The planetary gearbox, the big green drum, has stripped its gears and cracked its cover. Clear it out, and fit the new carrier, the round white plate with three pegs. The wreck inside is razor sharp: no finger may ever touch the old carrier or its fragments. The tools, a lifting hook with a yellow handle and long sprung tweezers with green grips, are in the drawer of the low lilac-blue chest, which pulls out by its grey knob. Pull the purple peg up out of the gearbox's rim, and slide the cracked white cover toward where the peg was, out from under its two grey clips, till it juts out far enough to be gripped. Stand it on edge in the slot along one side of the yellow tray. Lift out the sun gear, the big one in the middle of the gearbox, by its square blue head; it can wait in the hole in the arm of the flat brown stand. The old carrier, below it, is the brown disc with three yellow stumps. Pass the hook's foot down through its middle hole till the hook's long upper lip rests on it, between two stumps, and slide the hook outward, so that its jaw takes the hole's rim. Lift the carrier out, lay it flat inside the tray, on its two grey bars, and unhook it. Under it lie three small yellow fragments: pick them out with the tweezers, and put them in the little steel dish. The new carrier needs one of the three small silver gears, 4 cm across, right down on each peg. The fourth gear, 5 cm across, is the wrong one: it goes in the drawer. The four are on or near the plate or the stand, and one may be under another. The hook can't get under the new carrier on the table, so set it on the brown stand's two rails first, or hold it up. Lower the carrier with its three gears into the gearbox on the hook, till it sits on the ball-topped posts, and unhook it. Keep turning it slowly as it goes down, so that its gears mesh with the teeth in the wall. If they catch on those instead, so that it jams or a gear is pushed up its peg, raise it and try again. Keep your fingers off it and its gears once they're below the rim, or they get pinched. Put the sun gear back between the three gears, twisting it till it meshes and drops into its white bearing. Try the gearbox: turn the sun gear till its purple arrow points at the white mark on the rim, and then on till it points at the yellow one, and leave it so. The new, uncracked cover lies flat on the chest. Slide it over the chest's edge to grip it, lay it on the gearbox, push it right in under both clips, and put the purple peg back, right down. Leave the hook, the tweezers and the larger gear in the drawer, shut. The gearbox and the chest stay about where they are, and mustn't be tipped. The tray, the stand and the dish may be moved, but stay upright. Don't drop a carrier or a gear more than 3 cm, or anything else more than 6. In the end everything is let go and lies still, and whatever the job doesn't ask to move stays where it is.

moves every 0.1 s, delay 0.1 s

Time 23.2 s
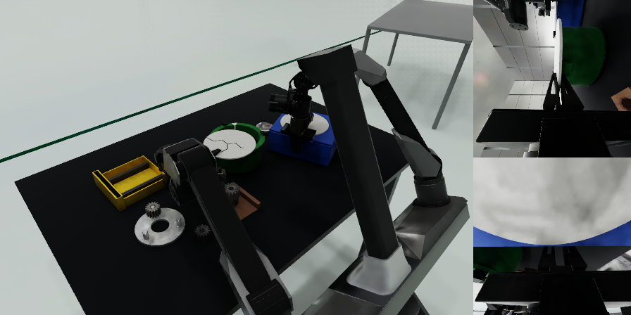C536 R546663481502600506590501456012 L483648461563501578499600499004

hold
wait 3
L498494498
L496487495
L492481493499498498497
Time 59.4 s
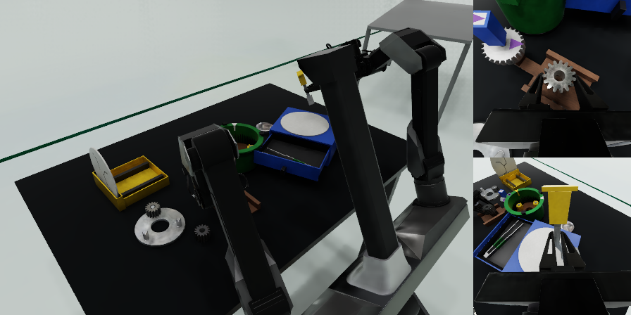C536 R554622515409542504505500600010 L493665431527561574594499466051

L500500501500500500460
L500500500500500500460
L500500500500500500460
hold
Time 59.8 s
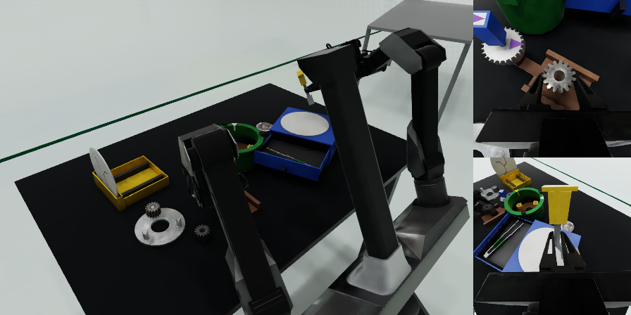C536 R554622515409542504505500600010 L493665431527561574594499466051

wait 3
L500495502
L499490503
L500487503
L499483505
L499479507503500501490
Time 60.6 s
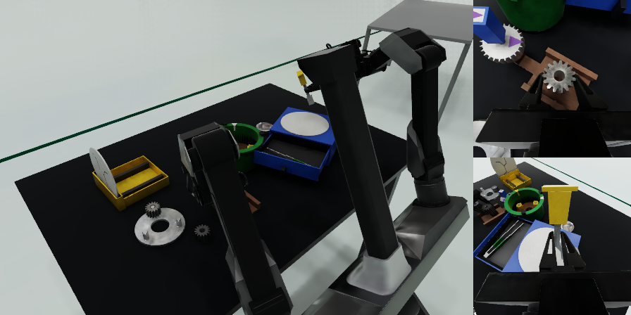C536 R554622515409542504505500600010 L493664430528565571594497466051

L499477509504500501490
L499473508504500501490
L499471507504500501490
L503469512504499501490
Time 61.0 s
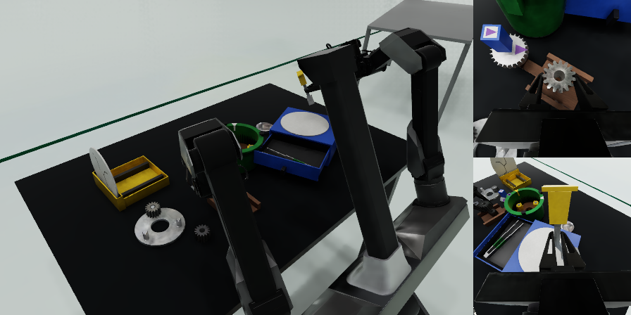C536 R554622515409542504505500600010 L492658431527565571594498466051

L507469517504499500490
L515471525504499500490
L518475531504497500490
L520478530504498499490
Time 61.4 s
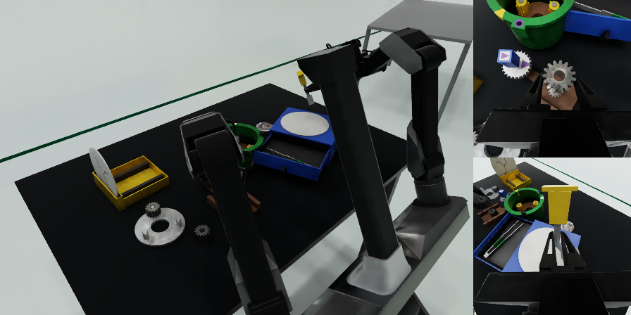C536 R554622515409542504505500600010 L496651439523565572596499470051

L521484530503498499490
L522485532503497499490
L525485535503497499490
L518488524
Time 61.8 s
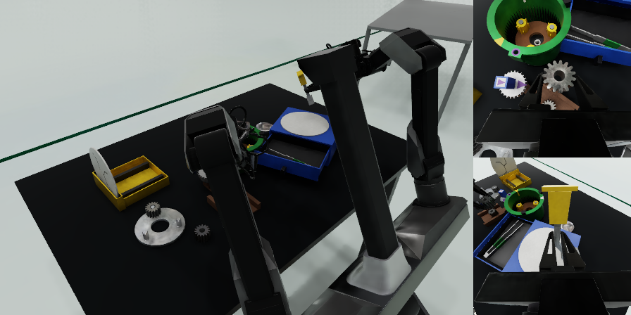C536 R554622515409542504505500600010 L503647449519565573597499476051

L518489524503499499490
L519489528502496500490
L525486534503496499490
L519489523503499499490
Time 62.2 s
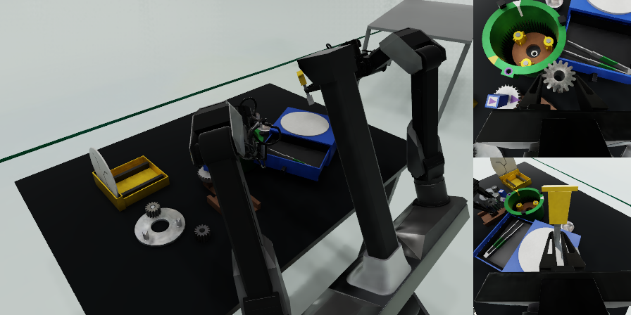C536 R554622515409542504505500600010 L510646459515565574598500480051

L518491523503498499490
L520490528502496499490
L527488534503496499490
L520490523503498499490
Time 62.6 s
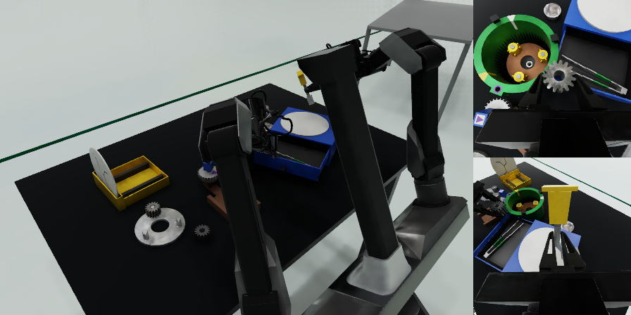C536 R554622515409542504505500600010 L517645468512565575599500484051

L520493522503498499490
L521493527503495499490
L526491531504495498490
L521494521503498498490
